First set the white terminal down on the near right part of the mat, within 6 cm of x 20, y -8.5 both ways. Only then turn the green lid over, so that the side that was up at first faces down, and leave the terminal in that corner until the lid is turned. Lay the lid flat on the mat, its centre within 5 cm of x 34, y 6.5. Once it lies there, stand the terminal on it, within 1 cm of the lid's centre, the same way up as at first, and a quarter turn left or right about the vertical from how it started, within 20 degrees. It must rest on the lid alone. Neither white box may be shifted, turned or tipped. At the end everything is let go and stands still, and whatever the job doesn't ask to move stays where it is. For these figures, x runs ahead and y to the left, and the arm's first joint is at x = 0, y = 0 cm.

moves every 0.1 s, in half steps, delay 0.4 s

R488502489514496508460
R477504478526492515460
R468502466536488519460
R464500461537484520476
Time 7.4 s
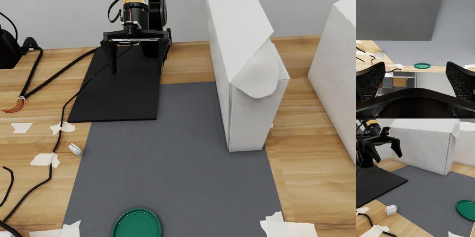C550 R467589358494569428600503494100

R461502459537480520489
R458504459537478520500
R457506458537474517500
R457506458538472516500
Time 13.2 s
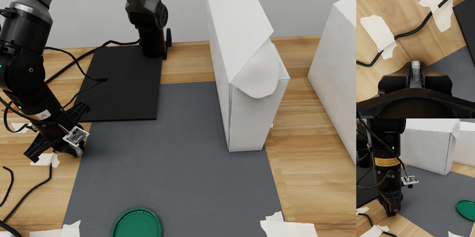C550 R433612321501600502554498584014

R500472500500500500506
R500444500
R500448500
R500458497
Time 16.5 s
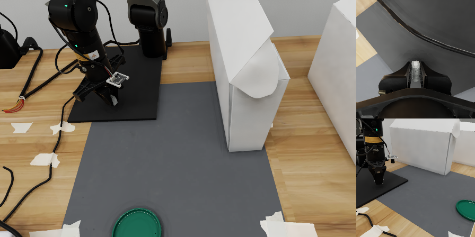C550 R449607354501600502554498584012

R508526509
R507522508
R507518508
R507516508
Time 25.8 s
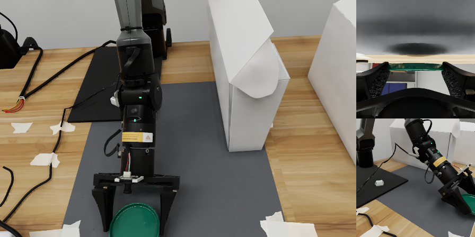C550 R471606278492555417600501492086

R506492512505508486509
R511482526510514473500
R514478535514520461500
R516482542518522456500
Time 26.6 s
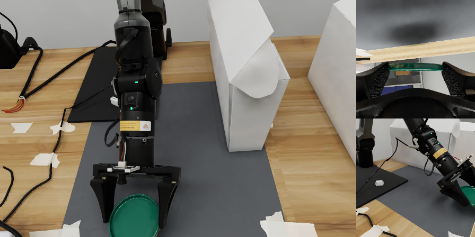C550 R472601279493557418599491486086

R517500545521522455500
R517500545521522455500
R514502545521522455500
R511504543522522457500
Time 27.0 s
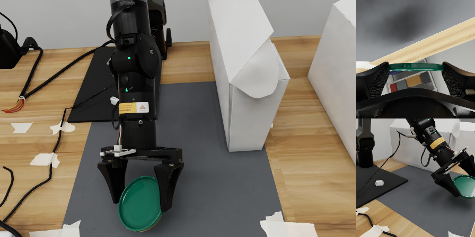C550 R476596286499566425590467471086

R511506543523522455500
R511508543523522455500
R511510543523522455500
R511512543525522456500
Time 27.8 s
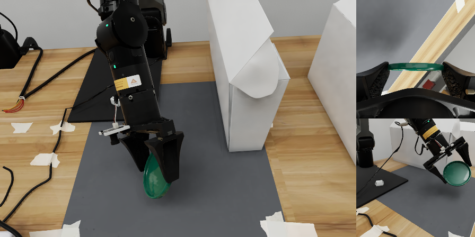C550 R482592296517574436560440447086

R512518541529520457500
R513518540529520457500
R515518541529520457500
R515520541529520457500
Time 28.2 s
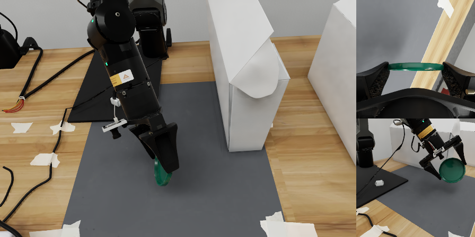C550 R485592302530576443536435433086

R516522539531518455500
R516522539532518457500
R516524539532518457500
R516530539535518456500
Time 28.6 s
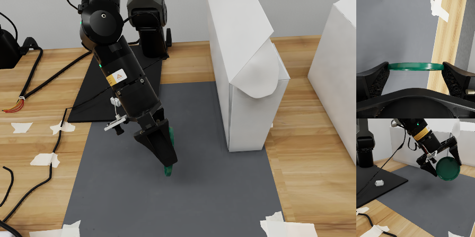C550 R487593307541575449514439422086

R516532539535518456500
R517530537538518456500
R515530536538520456500
R515528536538518456500
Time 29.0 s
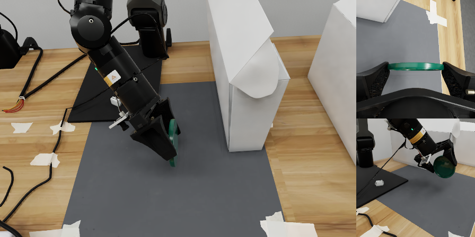C550 R489593311552571453494449414086

R515528536536518455500
R517526535536518455500
R515526534537518457500
R512524534534518461500
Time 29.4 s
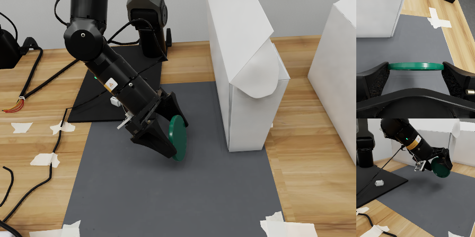C550 R491595315563566458476465409086

R502530531529514474500
R491536528524508488500
R483540527522506501500
R479542529522504511500
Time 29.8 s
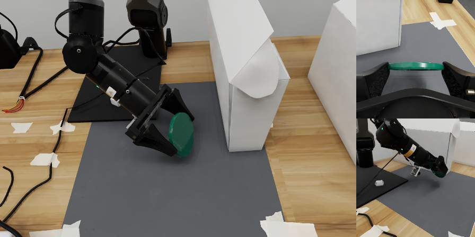C550 R493598319572558462462486408086

R476546529525502521500
R476544529525502526500
R482534524522502521500
R483536520521502525500
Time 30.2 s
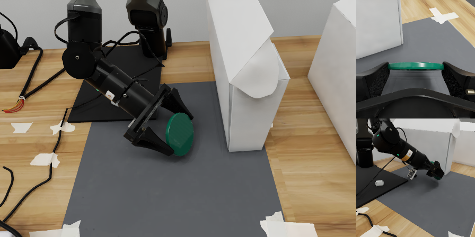C550 R491601321573558463458495410086

R484538518521502528500
R486540519523502529500
R489538519518502523500
R489538519520502527500
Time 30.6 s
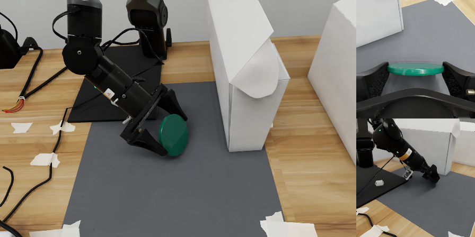C550 R488604323565568467457498410086

R491536516522502531500
R492530514520502527500
R492522511514502518500
R494516511508502509500
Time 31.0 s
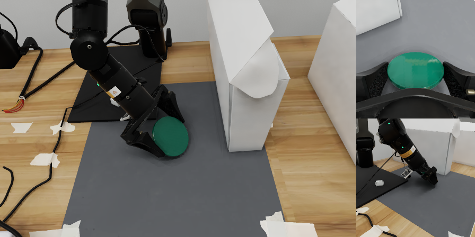C550 R486607324554579472457498410087

R498512509506502502500
R497510508
R497510508
R500510507
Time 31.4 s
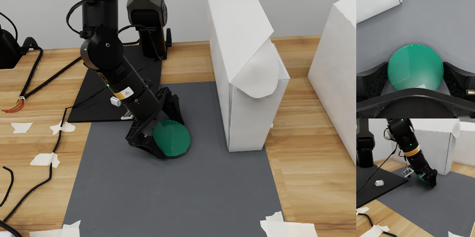C550 R486610325544587479457499410087

R500510507
R498508506
R500508507
R501508506
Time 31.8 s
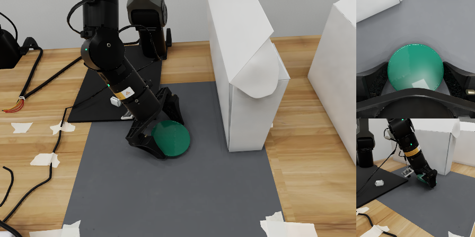C550 R486610325543588479457500410086

R499506504
R499504504
R500502503
hold
hold
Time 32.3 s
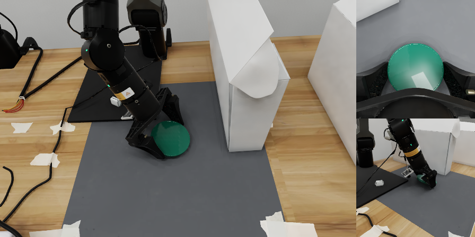C550 R485611326543588479457500410086

hold
R500500500500500500514
R500500500500500500514
R500500500500500500508
hold
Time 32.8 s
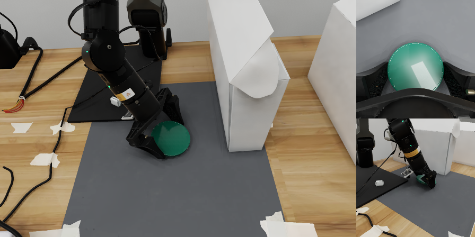C550 R485611326543588480457501410086

hold
hold
R495472504499498502500
R488444506498496503500
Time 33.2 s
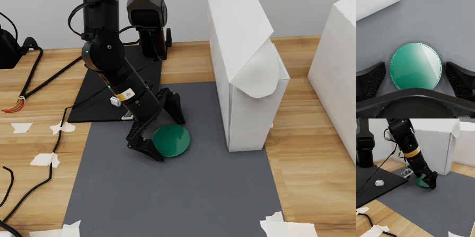C550 R485611326543588480457501410099

R484442511491484506500
R482450507484472508500
R482464507477462511495
R484470505475456514495
R482474507475454514495
R483478513475454514495
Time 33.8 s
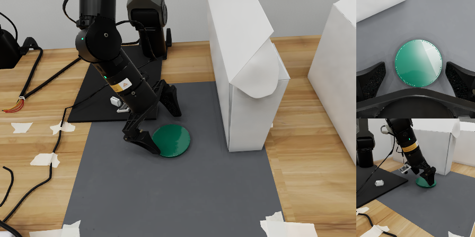C550 R484607328542589482460500408099

R484480515476454515495
R484480515476454515495
R484480515476454515495
R484480515478452513495
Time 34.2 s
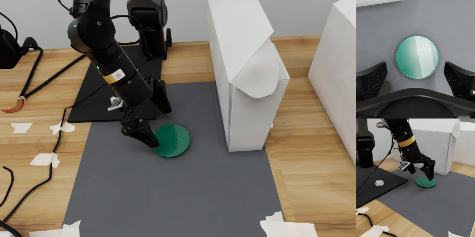C550 R481603329540589480482487403093

R484480515478452513495
R484480515476452515495
R484482515476454515495
R484482515478454516495
